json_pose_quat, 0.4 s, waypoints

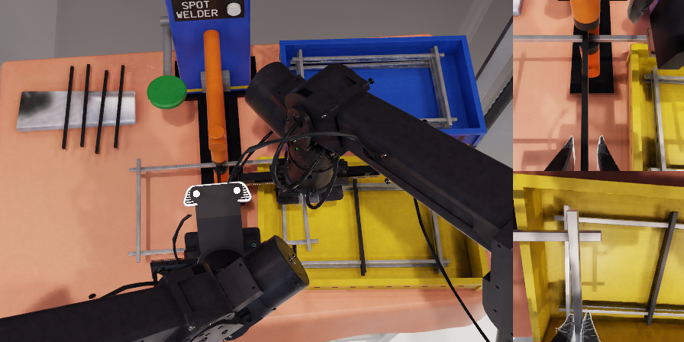R 299 -93 109, 0 0 -100, -1 -100 0, 5. L 261 15 108, 71 0 -70, 1 -100 1, 16. Camera 1 -3 868, 41 -4 -91, -8 -100 1
{"right": {"position": [0.299, -0.093, 0.109], "rotation": [0.000, 1.000, -0.004, -0.002], "gripper": 0.005}, "left": {"position": [0.261, 0.015, 0.108], "rotation": [0.004, 0.923, 0.006, 0.384], "gripper": 0.016}}

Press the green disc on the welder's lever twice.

{"right": {"gripper": 0.000}, "left": {"position": [0.267, 0.051, 0.168], "rotation": [0.029, 0.922, -0.059, 0.381], "gripper": 0.015}}
